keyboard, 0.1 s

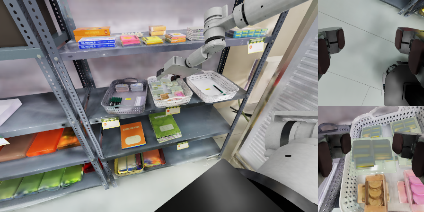R 36 404 814, -34 62 71, 93 31 19, 77. L -612 613 85, -14 96 25, 83 -3 55, 102. Base. Head -33 38. Camera 545, -1 61 79, 100 1 0

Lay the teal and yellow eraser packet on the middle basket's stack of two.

R> a3 f4 w2 x1
